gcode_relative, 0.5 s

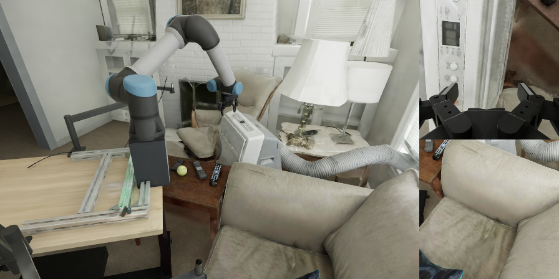R 513 537 298, 13 5 -99, -97 -18 -14, 85. Camera 98 -855 866, 17 86 -48, 98 -19 0

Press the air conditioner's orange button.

G91 G1 X14.9 Y12.2 Z6.2 A-0.2 B-0.8 C-1.8 S85.0
